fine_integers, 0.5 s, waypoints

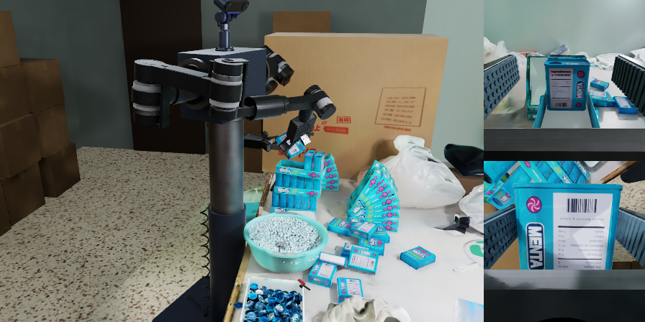R 259 169 374, -39 51 -76, -45 -83 -33, 79. L 150 346 322, 99 17 0, 17 -99 1, 83. Base. Camera 893 -1250 884, -49 80 -34, 85 53 0
25880,16907,37411,-25413,4935,7101,7945,14953,34556,32246,-21386,-1953,-21317,8283,0,0,0

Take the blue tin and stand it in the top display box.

22490,18600,39705,-25120,4666,8045,3895,15155,34420,32427,-21268,-1850,-21522,8411,-1,-1,0
